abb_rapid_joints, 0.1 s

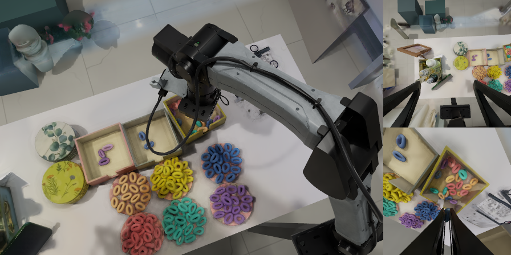R joints 28 126 114 -78 0 -18, 373 -106 103, -2 0 -100, 72 -69 -1, 11. L joints 12 77 99 -83 6 12, 279 350 319, 48 -1 -88, -3 -100 -1, 98. Camera 150 -4 759, 28 -10 -96, -35 -94 0
T_ROB_R: MoveAbsJ [28.4,126.5,113.6,-78.1,-0.3,-17.7], vmax, fine, tool0;
T_ROB_R: g_MoveTo 11.0;
T_ROB_L: MoveAbsJ [12.0,77.2,98.9,-83.4,6.2,12.1], vmax, fine, tool0;
T_ROB_L: g_MoveTo 98.1;

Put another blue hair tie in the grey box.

T_ROB_R: MoveAbsJ [28.6,125.9,113.5,-77.9,-0.3,-18.2], vmax, fine, tool0;
T_ROB_R: g_MoveTo 6.6;
T_ROB_L: g_MoveTo 98.2;
